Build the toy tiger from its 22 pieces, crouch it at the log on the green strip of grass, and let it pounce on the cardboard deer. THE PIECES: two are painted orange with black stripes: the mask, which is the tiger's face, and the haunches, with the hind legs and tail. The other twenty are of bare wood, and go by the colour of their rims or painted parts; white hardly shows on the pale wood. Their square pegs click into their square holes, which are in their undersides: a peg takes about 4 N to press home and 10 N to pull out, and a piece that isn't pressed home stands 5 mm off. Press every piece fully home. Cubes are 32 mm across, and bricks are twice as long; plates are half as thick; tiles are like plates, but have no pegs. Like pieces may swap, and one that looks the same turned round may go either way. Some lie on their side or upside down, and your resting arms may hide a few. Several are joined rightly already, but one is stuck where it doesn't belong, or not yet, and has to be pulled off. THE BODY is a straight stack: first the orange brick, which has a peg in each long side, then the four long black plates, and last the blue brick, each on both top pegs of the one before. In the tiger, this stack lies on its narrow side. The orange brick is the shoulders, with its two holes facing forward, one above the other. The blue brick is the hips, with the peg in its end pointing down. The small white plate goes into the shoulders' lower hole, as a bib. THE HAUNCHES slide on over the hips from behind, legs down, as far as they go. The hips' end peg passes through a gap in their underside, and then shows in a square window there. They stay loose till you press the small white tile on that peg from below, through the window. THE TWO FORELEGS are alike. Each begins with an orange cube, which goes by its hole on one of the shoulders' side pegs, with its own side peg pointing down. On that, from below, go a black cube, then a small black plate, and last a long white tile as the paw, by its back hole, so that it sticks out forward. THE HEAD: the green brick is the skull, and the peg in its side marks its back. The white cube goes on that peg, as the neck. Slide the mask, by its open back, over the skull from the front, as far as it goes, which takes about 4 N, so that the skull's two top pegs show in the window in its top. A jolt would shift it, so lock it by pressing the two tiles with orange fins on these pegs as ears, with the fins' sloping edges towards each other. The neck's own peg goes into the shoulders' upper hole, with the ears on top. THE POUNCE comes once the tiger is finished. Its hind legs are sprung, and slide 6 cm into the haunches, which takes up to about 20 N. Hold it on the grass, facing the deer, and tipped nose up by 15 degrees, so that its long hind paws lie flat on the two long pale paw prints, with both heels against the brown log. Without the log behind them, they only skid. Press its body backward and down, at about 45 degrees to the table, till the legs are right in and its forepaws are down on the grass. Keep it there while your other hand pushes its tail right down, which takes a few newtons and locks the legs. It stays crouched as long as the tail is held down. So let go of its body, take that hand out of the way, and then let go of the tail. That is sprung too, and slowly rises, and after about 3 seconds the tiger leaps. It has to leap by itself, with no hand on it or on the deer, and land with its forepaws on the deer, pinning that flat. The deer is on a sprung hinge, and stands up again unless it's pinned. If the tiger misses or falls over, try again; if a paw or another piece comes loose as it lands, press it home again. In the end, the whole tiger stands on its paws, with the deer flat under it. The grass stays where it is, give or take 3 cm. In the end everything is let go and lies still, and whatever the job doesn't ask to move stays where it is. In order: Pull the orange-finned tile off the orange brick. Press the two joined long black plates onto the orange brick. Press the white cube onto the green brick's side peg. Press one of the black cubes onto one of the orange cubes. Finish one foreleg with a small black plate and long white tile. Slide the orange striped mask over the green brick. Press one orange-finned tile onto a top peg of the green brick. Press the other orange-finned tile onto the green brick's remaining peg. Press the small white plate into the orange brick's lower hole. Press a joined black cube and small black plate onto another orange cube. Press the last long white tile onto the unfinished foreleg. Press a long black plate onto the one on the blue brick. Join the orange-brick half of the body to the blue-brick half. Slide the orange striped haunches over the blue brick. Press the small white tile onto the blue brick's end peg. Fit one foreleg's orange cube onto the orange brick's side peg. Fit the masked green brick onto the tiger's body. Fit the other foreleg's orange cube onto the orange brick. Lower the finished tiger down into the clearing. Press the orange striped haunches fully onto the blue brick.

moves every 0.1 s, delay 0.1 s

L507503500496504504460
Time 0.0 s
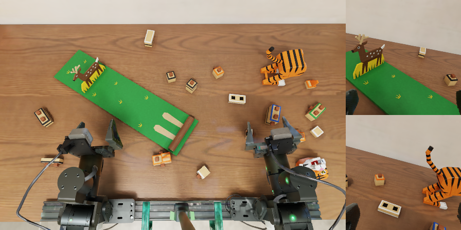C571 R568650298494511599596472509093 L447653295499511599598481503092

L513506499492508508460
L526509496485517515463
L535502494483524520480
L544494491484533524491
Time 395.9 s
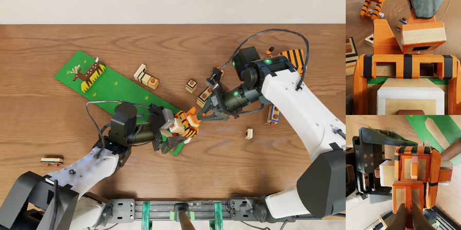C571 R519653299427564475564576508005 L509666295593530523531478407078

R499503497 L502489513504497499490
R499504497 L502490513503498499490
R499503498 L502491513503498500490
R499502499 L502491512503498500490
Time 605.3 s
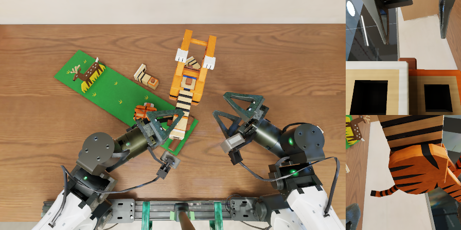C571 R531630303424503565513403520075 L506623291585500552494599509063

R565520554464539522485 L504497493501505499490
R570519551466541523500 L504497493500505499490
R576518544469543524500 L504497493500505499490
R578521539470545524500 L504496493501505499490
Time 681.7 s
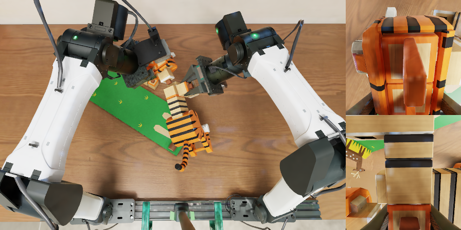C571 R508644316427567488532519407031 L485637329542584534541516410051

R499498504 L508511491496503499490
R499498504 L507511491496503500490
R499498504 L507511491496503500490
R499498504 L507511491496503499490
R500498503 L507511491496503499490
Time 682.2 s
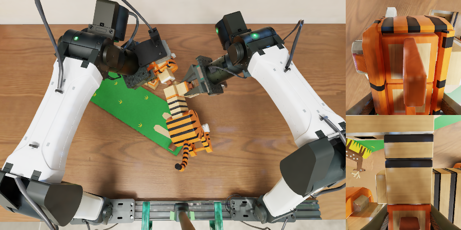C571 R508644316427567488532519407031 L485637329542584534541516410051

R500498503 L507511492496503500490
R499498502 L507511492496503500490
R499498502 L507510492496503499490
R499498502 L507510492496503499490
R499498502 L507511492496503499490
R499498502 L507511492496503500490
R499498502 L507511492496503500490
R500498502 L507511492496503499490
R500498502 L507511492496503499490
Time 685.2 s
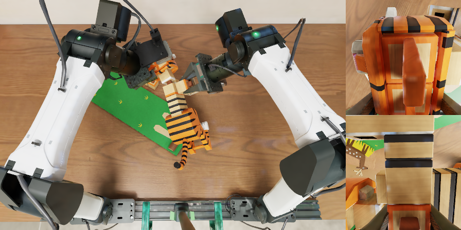C571 R508642317427567490532521408031 L485638329541585534542515410051

R497482504505500506490 L514535480487508501490
R497481504505500506490 L510537480487508502490
R499480505505500506490 L506540480487507503490
R500478506506501507490 L503541480487507504490
R500476507506501507490 L500542479486506506490
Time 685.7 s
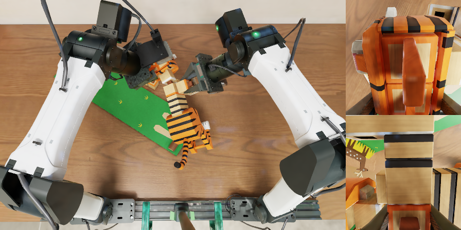C571 R508643317428569491532521408031 L486639329542584534542515410051

R501473508507501508490 L496543479486506507490
R501473508507501508490 L497541480487508508490
R500473508507501509490 L498540481488510508490
R500473508507501509490 L500539482490513509490
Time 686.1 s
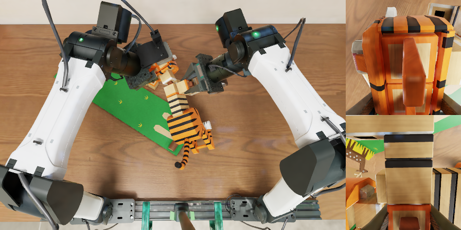C571 R508643317428569491532521407031 L486639329542584534542515410051

R500473508507501509490 L501538483491515510490
R499474507506501508490 L505535483492517509490
R497476505506500508490 L509532483493519508490
R500489506504501504490 L516520481494517504490
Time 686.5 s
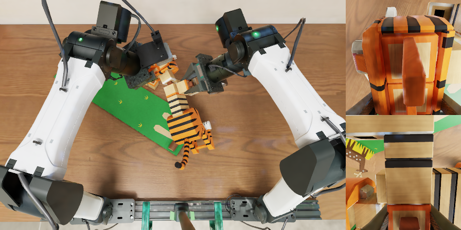C571 R508643317428569490532521407031 L486639329542584533536518408051

R503503507501502500490 L521508482496515500490
R504501509 L522510479494513499490
R504500511503503501490 L523512476492513497490
R505498515504504501490 L528513470490515495490
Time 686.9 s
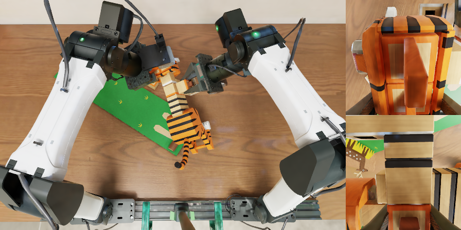C571 R508643317428568491532521408031 L487639328543584532531520407051

R506496518505504501490 L532514463488516494490
R507493522506505502490 L538515456485518491490
R508491526508506502490 L543516448483521489490
R508491526508506502490 L543516449483521490490
R508491525508506502490 L542516449483521490490
R506495518505504501490 L532514463488516493490
R504499510502503501490 L522512476492511496490
R503502504500501500490 L514510485495507499490
R502505498498500500490 L505508495498503502490
R502506497 L503508498499502503490
R501507496497499500490 L500507499499501503490
R501507496497499500490 L500508499499501503490
R501507496 L500508498499501503490
R501507496 L500508498499501503490
R501507496 L500508498499501503490
R501507496 L500508498499501503490
R501507496 L500508498499501503490
R501507496 L500508498498501503490
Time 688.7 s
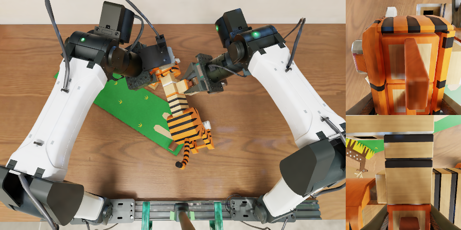C571 R508643317428568491532521408031 L487639328542585532530521407051

R501507496 L500508498498501503490
R501506497 L500507499498501502490
R501505498 L500507499
R501504498 L500506500
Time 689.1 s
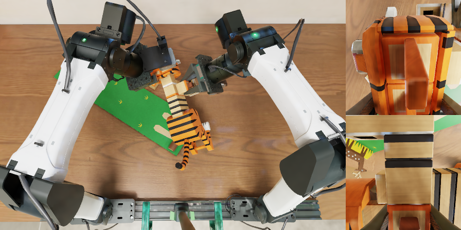C571 R508643316428568490532520408031 L487639328541585532529521407051

R502504499 L500506500
R501504499 L500506500
R501504499 L500506500
R501504499 L500506500
R501504499 L500506500
R501504499 L500506500
R502504499 L500506500
R502504499 L500506500
R501504499 L500506500
R501504499 L500506500
R501504499 L500506500
R502504499 L500506500
R502504499 L500505500
R501503499 L500505500
R501503499 L500504500
R501503499 L500504500
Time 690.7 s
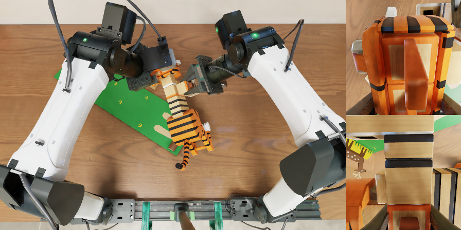C571 R508644316428568489532520407031 L487640328541586531528521406051

R501503499 L500504500
R501502499 L499503500
L499503500
L499502500
L499503500499500500526
L499502500499500500526
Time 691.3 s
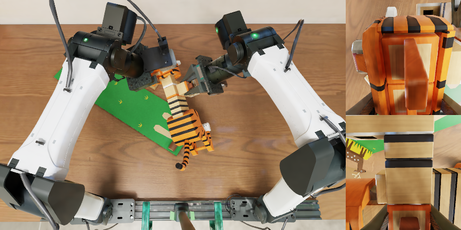C571 R508644316428568489532520407031 L487640328541586531528521406054

L499502500499500500521
hold
hold
hold
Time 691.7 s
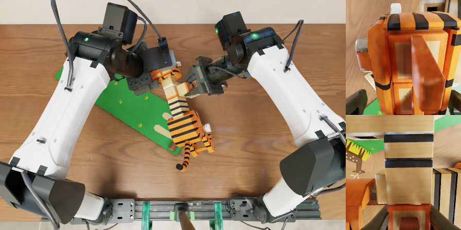C571 R509644316428568488533519407031 L487641328540586531528521406075

L502500499
L502500499
L502500499
L502500499
R510501504502501499490 L502499499
R520502507503501499490 L502499499
R540503510506502497490 L502499499
R554502511508501496490 L502499499
R566502509511500494490 L497489495
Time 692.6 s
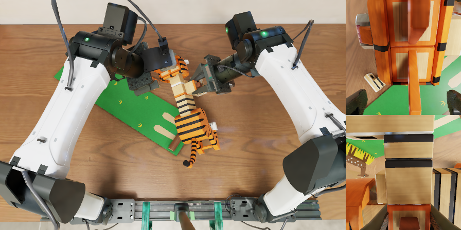C571 R517646318428569491530519406031 L487641328540586531528520406075

R572499507515498493490 L492480492
R575498499516497492490 L490462500504501500500
R576495492517495492490 L489444512510501501500
R574492484518494492490 L495443529514502503500
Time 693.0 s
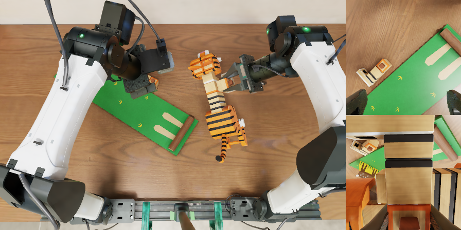C571 R545649321432573499526524407031 L485634325539588527526518405075

R573490479518493491490 L501454539515503505500
R564492470516492492490 L503467543515503508484
R557495465514491492490 L503472540514503509484
R508500476506492496490 L503475535515503511492
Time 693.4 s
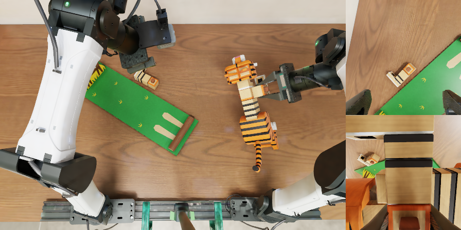C571 R566648316434575507527532409031 L486623336537586535523529407064

R463502491500492499490 L506478532517504512500
R430502496493494503490 L507496529516507523500
R420500494488498506490 L505513528515510534500
R428499484484503507490 L504534525511513544500
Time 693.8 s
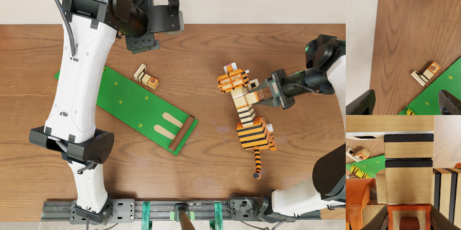C571 R553652313433574498537531413031 L490621347525586546508545411060

R436500478483505506490 L500546522507514550500
R469501470486505504490 L496555518501513546500
R499501465491505503490 L493564515496511541500
R518500468496504502490 L488571508492508535500
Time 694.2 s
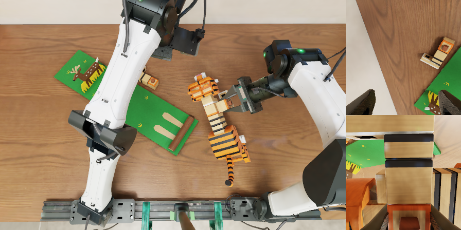C571 R539656305429569488534519408031 L493641351494591542473539412060

R523499473 L488574501489507531500
R516498480503499501490 L487568493489507527500
R512498482504498501490 L489562490490508524500
R506496488504498500490 L487553487491507521500
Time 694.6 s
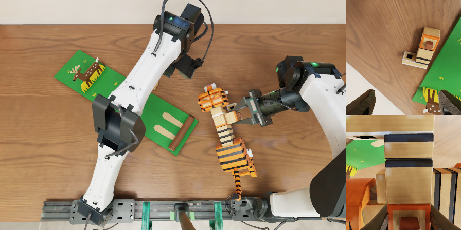C571 R545657299427568488531517406031 L491663350473591530459518410060

R503495491503498500490 L487547488492507519500
R500494494 L486538494495505514500
R500495494 L486532499498504510500
R500495495 L487523503500502507500
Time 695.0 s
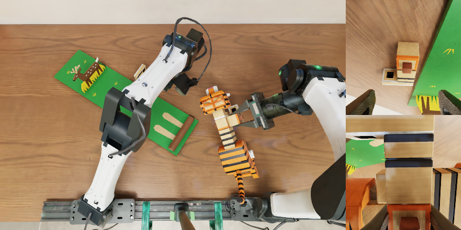C571 R546658297427568489532519407031 L488680346461589523452502412060

R500495495 L487517504500501506500
R500495495 L490508504501501504500
R500495495 L491505504501500504500
R500495495 L491502503501500504500
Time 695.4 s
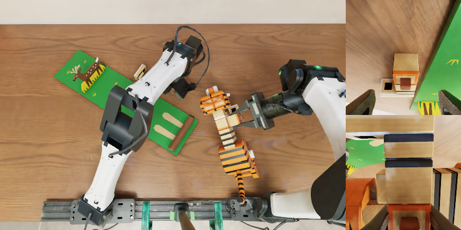C571 R546657297427568489532519407031 L487685346460589523450500413060

R500495495 L492500504501499503500
R501497497 L492500504501499503500
L492500504502499503500
L492500505502499503500
